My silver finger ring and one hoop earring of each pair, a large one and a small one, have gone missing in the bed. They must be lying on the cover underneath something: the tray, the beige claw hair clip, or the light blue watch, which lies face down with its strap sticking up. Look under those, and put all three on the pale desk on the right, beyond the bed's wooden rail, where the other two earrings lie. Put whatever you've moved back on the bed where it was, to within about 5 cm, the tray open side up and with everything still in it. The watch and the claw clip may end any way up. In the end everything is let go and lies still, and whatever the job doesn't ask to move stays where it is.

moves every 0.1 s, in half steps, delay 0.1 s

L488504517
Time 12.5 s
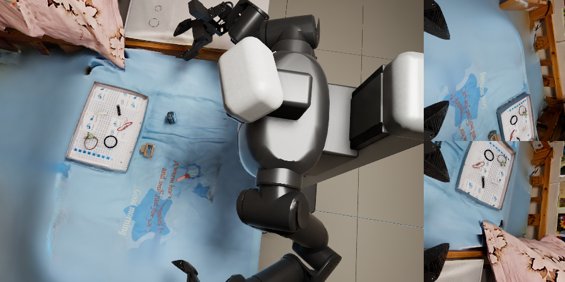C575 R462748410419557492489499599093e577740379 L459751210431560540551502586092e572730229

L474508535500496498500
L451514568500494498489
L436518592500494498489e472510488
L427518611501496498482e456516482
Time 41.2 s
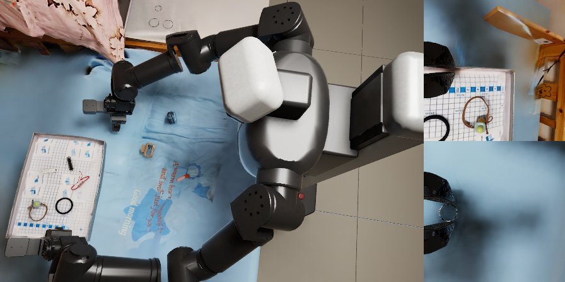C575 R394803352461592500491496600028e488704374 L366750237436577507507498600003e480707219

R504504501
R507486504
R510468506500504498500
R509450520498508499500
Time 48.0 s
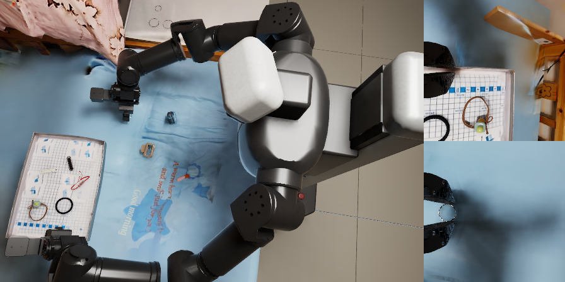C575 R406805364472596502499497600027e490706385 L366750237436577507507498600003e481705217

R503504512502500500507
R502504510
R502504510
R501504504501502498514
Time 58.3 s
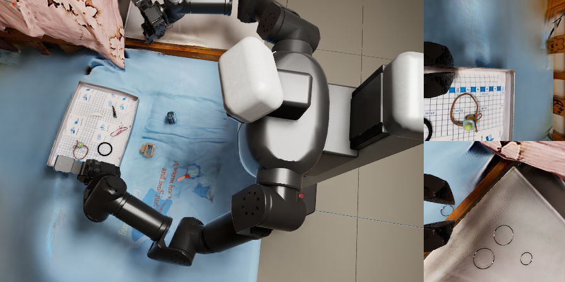C575 R439778440485594530585497552027e532711426 L378773297437576516522498598003e483721240

R503512470505552503513e480486503 L521580561
R505518470507550502510 L513582526
R506520476511548501505 L512580516
R506522476508542500500 L507560504
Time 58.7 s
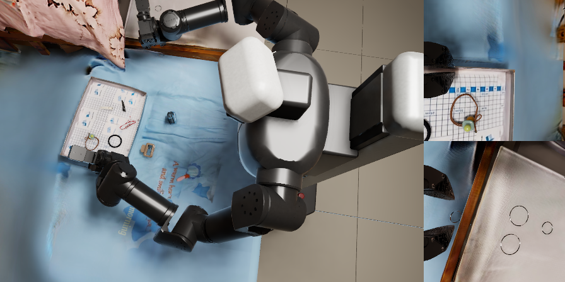C575 R440782433497593537600500508042e526710424 L381789307438576517523497597003e485725248

R506520484508536500500 L507544504498502500498
R503514489506526500500 L503530503494500501498
R504512491504516499500 L504528501492500500498
R503504497502508500500 L503514503
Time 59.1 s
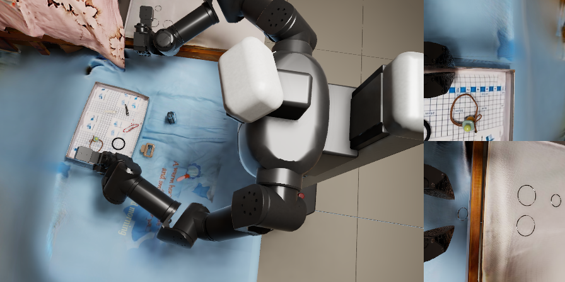C575 R441786430504591540599500489042e518706422 L381796307438577515523499597003e486726250

L502506500
L501504498
L501504498
L501504498
L501504498
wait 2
R506506507492500500495
R512510514484500502495
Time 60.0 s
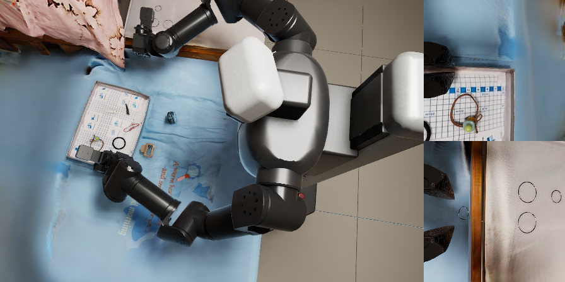C575 R441786430505592540599500487042e517705422 L381796308438577515523500597003e485726251

R516512525481502505488
R520514522478502503490
R517514518482502502489e523474527
R510514516486500503493e513476519
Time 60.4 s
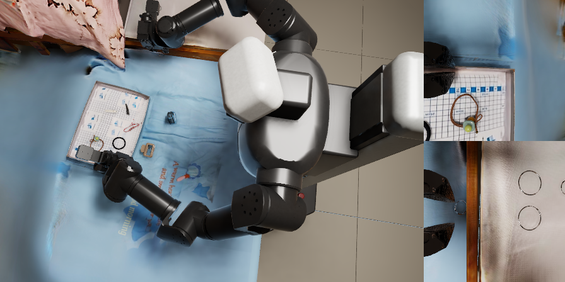C575 R445789433504597525599500486031e523703427 L381797308438577515523500597003e485726251

R505516513496498501495
R502520510
R501526504
R503526503
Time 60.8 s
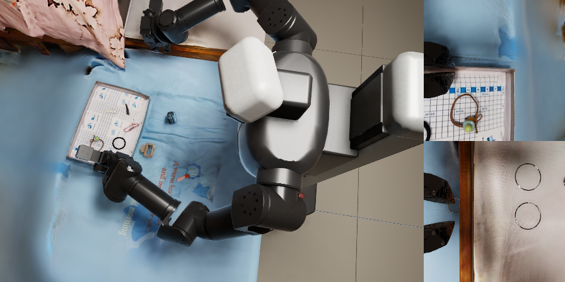C575 R446793435503597522599500486026e524701429 L381797308438577515523501597003e485726251

R502516501
R501508498
R499504496
hold
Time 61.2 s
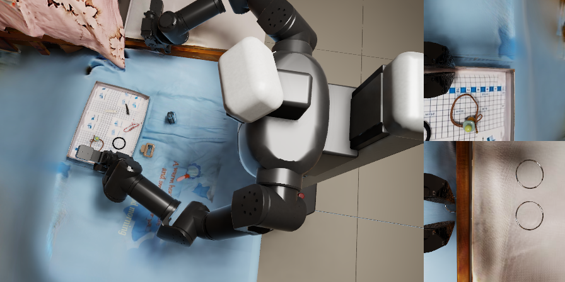C575 R446795436503597522599500486026e524702428 L381797308438577515523501597003e485726251

hold
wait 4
R500504500
R500510500
R500510500
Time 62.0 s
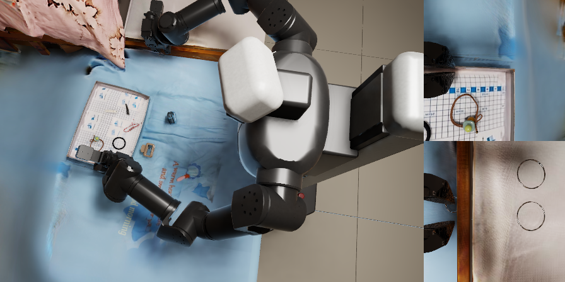C575 R446796436503597522599500487026e524702428 L381797308438577515523501597003e485726251

R502508500
R500506502
R500506502
R500506500
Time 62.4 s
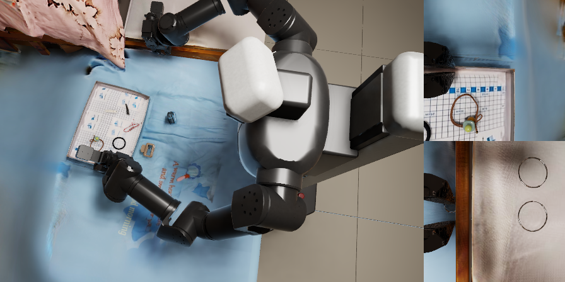C575 R446797436503597522599500487026e523703428 L381797308438577515523501597003e485726251

R502506500e495490503
R502504500e495488503
R500500506
R497500505
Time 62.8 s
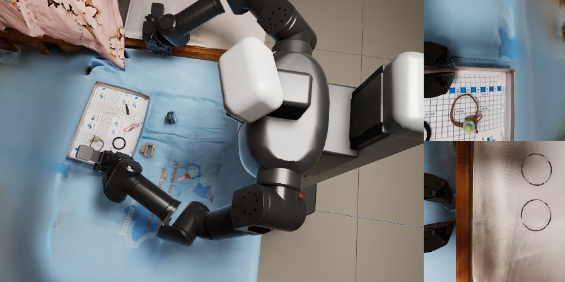C575 R446799435503598522599500487026e523702428 L381797308438577515523501597003e485726251

R499502502
R498502500
R500504500
hold
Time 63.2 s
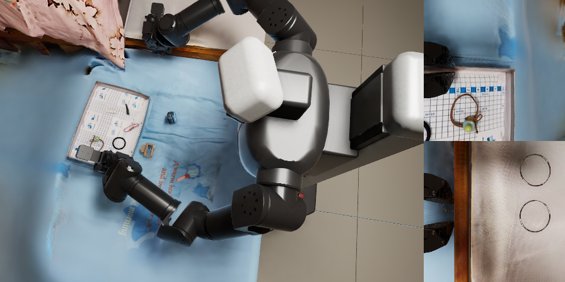C575 R446799436503597522599500487026e522702428 L381797308438577515523501597003e485726251

R500504500
R500504500
hold
hold
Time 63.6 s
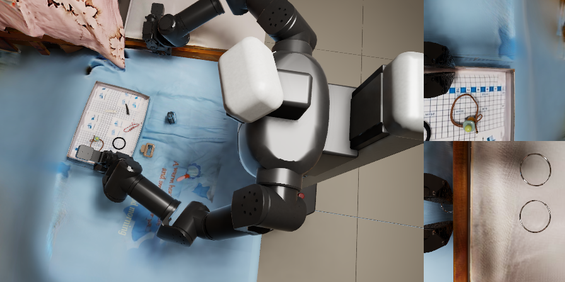C575 R446800436503597522599500487026e522702427 L381797308438577515523501597003e485726251

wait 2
R500502498
hold
R500504498
R500504498
R500504498
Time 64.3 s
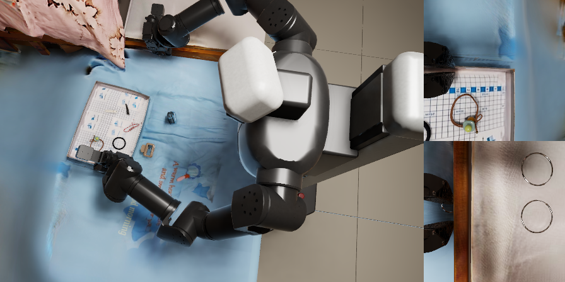C575 R446800436503597522599500486026e522703427 L381797308438577515523501597003e485726251

R500500500
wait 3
R500498498
R499496494
R498496492
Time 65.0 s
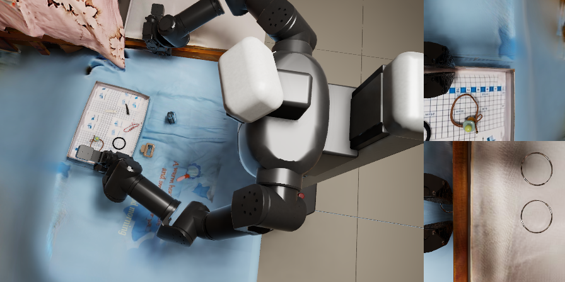C575 R446800436503597522599500486026e522703427 L381797308438577515523501597003e485726251

R498494492
R498494492
R498494492
R500494492
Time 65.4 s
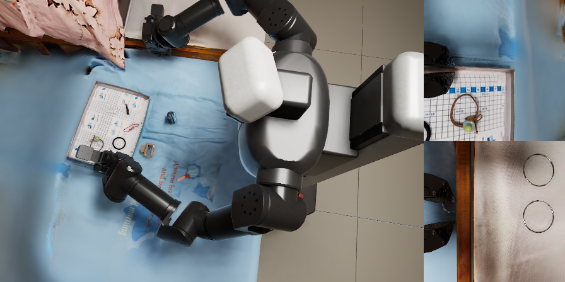C575 R446800435503597522599500486026e522703427 L381797308438577515523501597003e485726251

R500494492
R498496492
R498496492
R498494490e492488502
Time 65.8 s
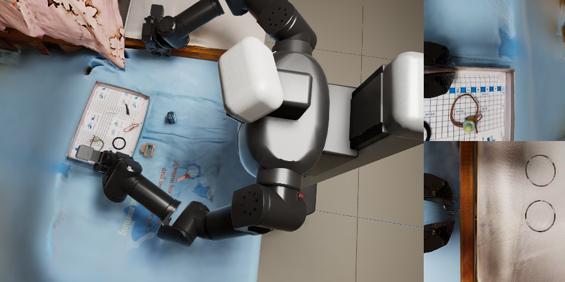C575 R446799434503597522599500486026e522702427 L381797308438577515523501597003e485726251

R498494490e490486502
R498494490
R498494490
R498496490
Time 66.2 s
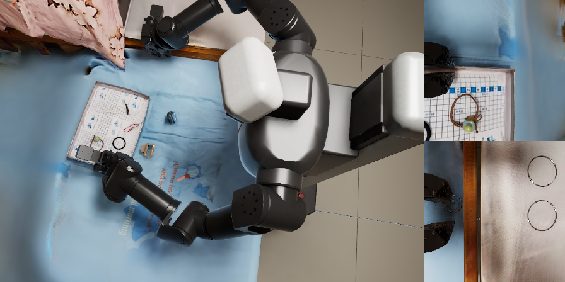C575 R446798432503597522599500486026e521701428 L381797308438577515523501597003e485726251

R498496490
R498496490
R497494488
R497496486
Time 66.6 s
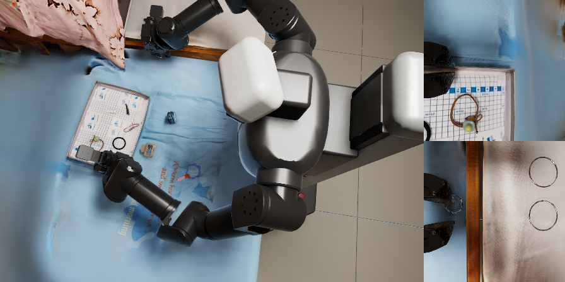C575 R445797432503597522599500486026e521701428 L381797308438577515523501597003e485726251

R497496486
R497496486
R496496484e490488500
R497498488e492490500
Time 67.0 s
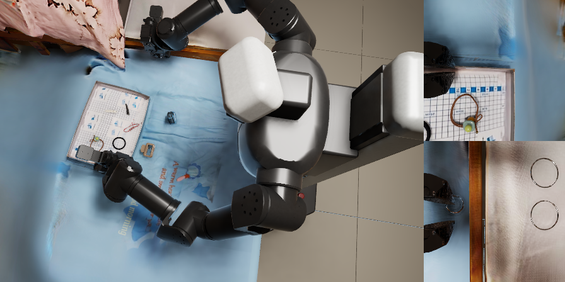C575 R445796431503597523599500485026e520700428 L381797308438577515523501597003e485726251

R498498490
R498498492
R498498492
R500500500500500500500
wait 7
R499498496
R499498494
R498496490
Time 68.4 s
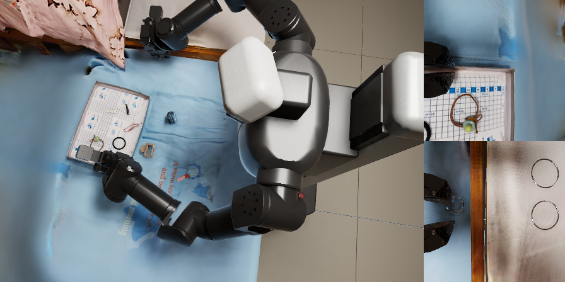C575 R445796430503597523599500486026e520699428 L381797308438577515523501597003e485726251

R499496488
R499496486
R497498486
R497498486
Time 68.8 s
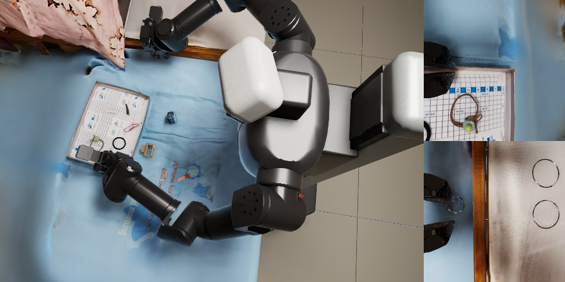C575 R445795429503597523599500485026e520699428 L381797308438577515523501597003e485726251

R496496484
R498496482
R498498482
R499500486e492490500
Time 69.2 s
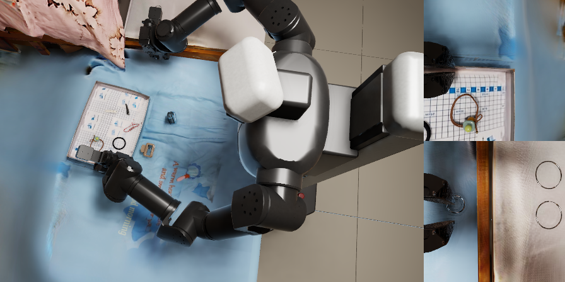C575 R445795427503597523599500485026e519699427 L381797308438577515523501597003e485726251

R500498490e492488500
R500496490
R500498490
R500498490
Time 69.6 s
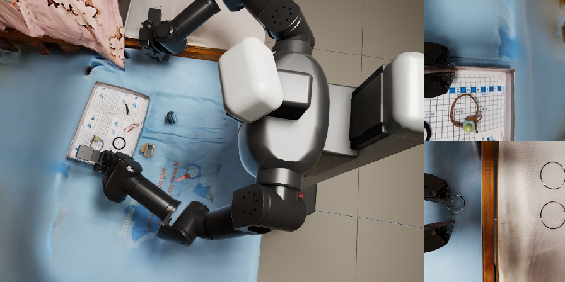C575 R444794425503597523599500486026e518698427 L381797308438577515523501597003e485726251

R500498490
R498498490
R498502492
R500506490
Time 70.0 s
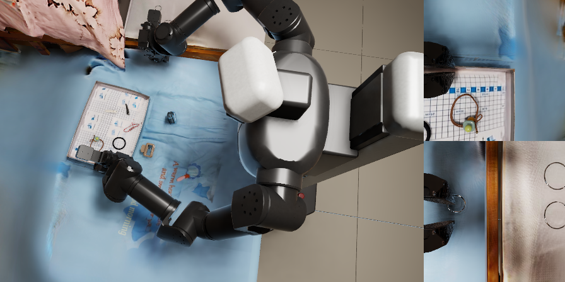C575 R444794423503597523599500486026e517698427 L381797308438577515523501597003e485726251

R500504492
R502502491
R504502491
R502502493
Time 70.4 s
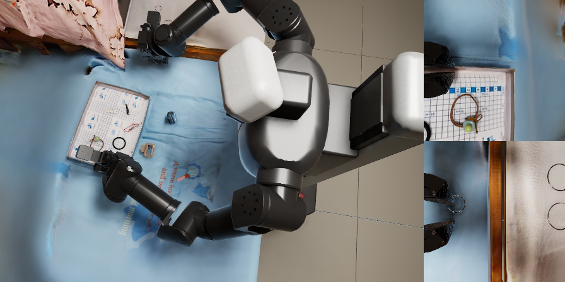C575 R444794422503597523599501486026e517699426 L381797308438577515523501597003e485726251

R503502497
hold
hold
R500500500
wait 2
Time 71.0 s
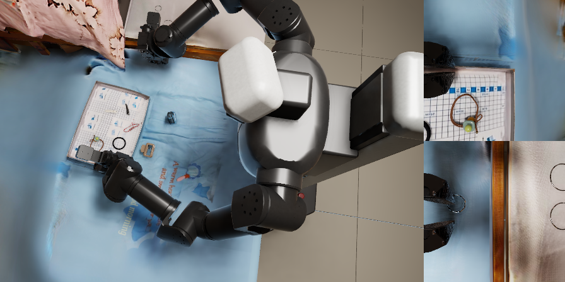C575 R443794421503597523599500486026e516699426 L381797308438577515523501597003e485726251

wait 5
R500492502
R501482504
R498482507500494502500
R494486508500490502500
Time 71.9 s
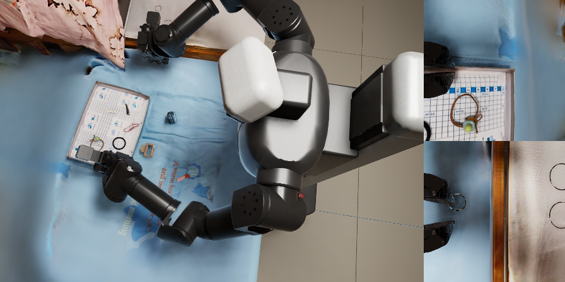C575 R444793421504597522599499487026e517698427 L381797308438577515523501597003e485726251

R496492507499476502500
R493492506499464504500
R497494511501456504500
R496494507500450502500
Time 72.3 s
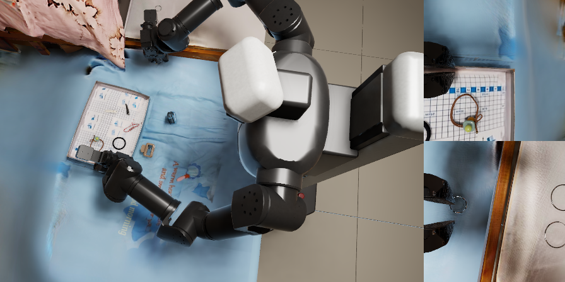C575 R443792421498598522600500508026e520695430 L381797308438577515523501597003e485726251

R494494510500450502505
R492492510499450504505
R495494512499450504506
R493494514500450502500
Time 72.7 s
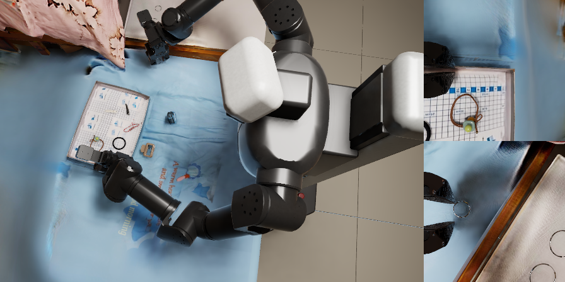C575 R443791421489598517589502546029e525691434 L381797308438577515523501597003e485726251

R493494512500450502500
R491492515501450504500
R493492514501450504500
R493494512499450502500
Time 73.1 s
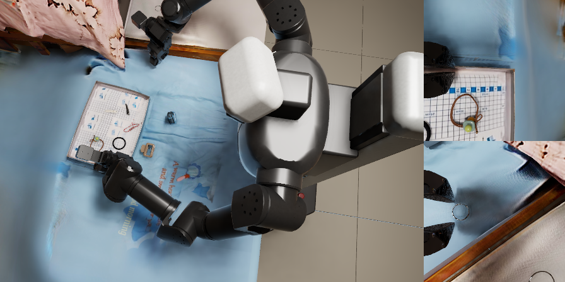C575 R442791422482598511564503577031e526687435 L381797308438577515523501597003e485726251

R491494513499450502505
R488492511501450504505e489498497
R489492505501458504505e490502494
R490494500499464502500
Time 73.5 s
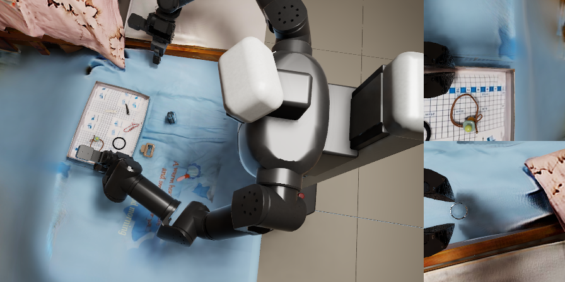C575 R442791424478598502528504596036e523685435 L381797308438577515523501597003e485726251

R492496502498472500500
R491492504500482502500
R494494501500492502500
R496496499
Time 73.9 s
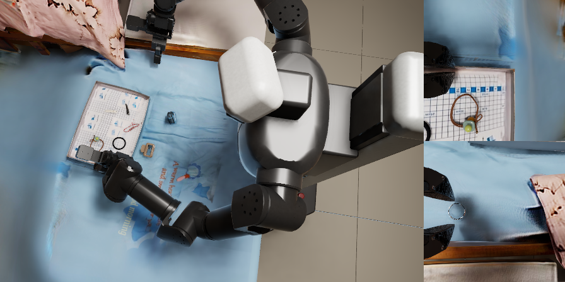C575 R441791424478598499513504599037e522684434 L381797308438577515523501597003e485726251

R496498499
R496498499
R496498499
R498498499
R498498500
R496496501
R496496501
R498498500
hold
R496498501
R496498501
R498498500
hold
R498496500
R496498501
R496498501
R498498500
hold
R498496500
R496498501
R496498501
R498498500
hold
R498496500
R496498501
R496498501
R496502501
R494506500502500500500
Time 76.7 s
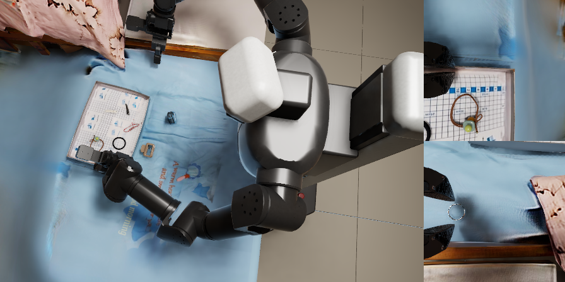C575 R441791424478598498513505599037e522685434 L381797308438577514523501597003e485726251

R493510498
R496506499
R496506501501500498500
R496508501
